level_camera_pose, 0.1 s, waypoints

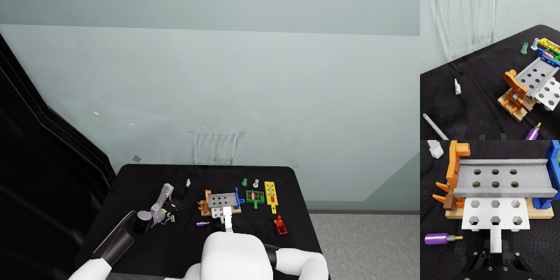R 99 1116 472, -9 64 76, 99 2 11, 16. L -143 1019 519, 46 62 64, 81 0 -58, 23. Camera 1197, 2 71 70, 100 -3 0
R525779368491564576599502511016 L464755380546562564581500442023

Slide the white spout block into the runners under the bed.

R525779370491564576599502510000
